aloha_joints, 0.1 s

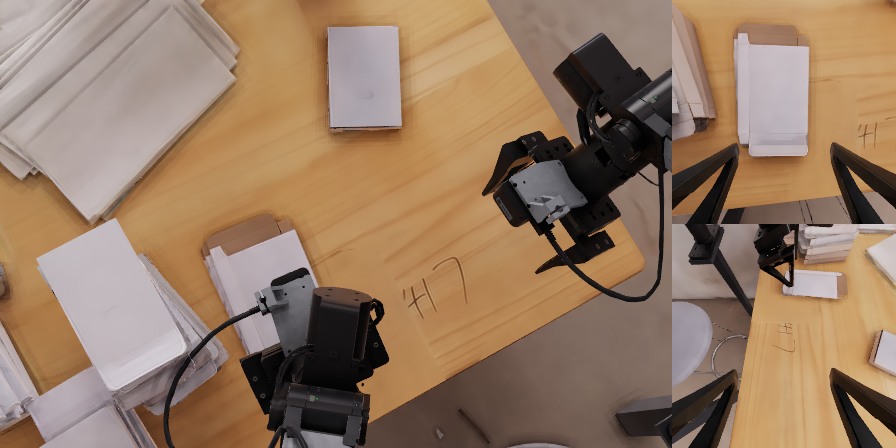R joints 5 99 73 -62 -44 -85, 302 -168 136, -4 69 -72, 100 2 -3, 98. L joints -40 101 64 -33 -11 -31, 319 86 65, 39 -8 -92, -13 -99 3, 97. Camera 206 120 1264, 17 -11 -98, -52 -86 0
[-0.695, 1.762, 1.125, -0.568, -0.193, -0.537, 0.99, 0.081, 1.731, 1.269, -1.082, -0.764, -1.479, 0.99]

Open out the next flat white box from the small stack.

[-0.696, 1.788, 1.086, -0.560, -0.192, -0.519, 1.00, 0.081, 1.731, 1.269, -1.082, -0.764, -1.479, 1.00]
